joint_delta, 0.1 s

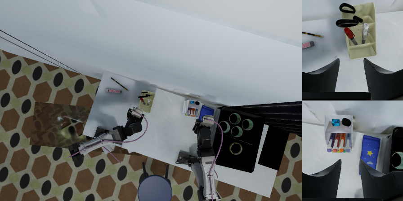R joints 22 62 69 -47 12 9, 283 -226 267, 77 10 -63, 13 -99 1, 37. L joints -52 56 43 -30 -37 -28, 233 157 173, 83 -8 -55, -12 -99 -4, 50. Camera 251 63 1471, 6 2 -100, 28 -96 -1

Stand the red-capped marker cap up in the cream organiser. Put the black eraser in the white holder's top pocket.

R500499501499501501499 L505496521495507501501
